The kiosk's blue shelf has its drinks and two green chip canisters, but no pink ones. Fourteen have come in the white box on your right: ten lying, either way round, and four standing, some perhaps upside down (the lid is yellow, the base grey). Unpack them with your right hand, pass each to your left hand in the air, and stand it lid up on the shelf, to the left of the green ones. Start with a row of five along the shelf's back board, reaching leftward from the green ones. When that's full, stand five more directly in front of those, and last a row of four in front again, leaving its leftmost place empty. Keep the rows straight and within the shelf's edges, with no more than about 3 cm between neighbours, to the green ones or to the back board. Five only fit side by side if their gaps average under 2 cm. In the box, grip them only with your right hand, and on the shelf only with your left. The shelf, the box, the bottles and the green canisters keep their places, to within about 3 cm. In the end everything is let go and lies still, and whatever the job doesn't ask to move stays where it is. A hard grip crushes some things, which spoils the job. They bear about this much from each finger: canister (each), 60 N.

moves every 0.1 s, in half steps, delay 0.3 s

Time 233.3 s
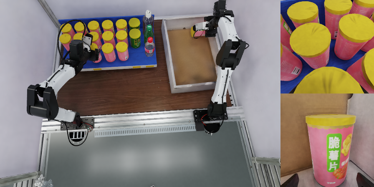C571 R607741444496592540492460591083 L430721396523560577596498472068

R494512504500504502493 L506504502
R494506500500502502493 L504500502
R494506500500502502492 L506500500
R494508496 L506502500
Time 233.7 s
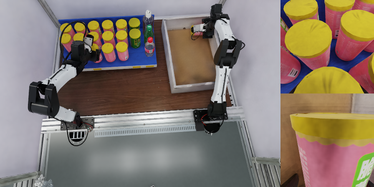C571 R608749449497591542493458590083 L430724398523559577596498472068

R494508496498502502485 L504502498
R494510494496502502487 L502502498
R495510492496502502491 L502502498500500500514
R495510492496500500493 L502500500500500500510
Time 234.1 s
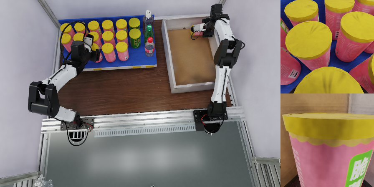C571 R608749450497590544493456590072 L430723398523558578596499472068

R495492486496500502493 L502500500500500498509
R495472482496500502493
R480442471498500506490 L497492486
R464412462499500512490 L494480476
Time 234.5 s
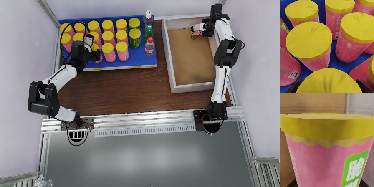C571 R607749451497590544494456589068 L430723398523557578596499472079

R425374447504500524490 L487454455
R391338447514498537504 L482428435
R365312451523498548500 L485406419498502500500
R351300456528498556490 L490402413494506500500
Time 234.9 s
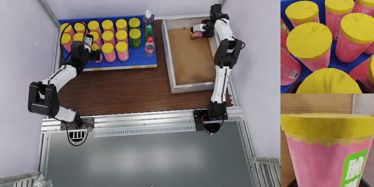C571 R605748446496592539496461592068 L430722398523557579596499472079

R349310450524498562490 L527422430492524497500
R354328440520496563490 L563434450492542495500
R356342431514494565504 L599448464494560494507
R359346421512494567500 L616454465495570492507
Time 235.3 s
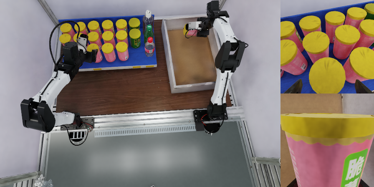C571 R587730436480589541503459591068 L428707388524554581596499472079

R357342415510490569490 L629454462499576490513
R360338409510488569490 L631450458501578488508
R362340401508486569490 L629446450505580486506
R365348393504484568504 L628442446509580485500
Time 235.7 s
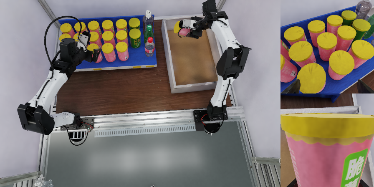C571 R567715423458582538513463592068 L438699385542553574588496453086

R367360381498480568500 L624440440511580483500
R370366375496478568490 L620438436511580481500
R374380368490474565490 L619434432513580479500
R375388362488472563490 L617430429513580479500
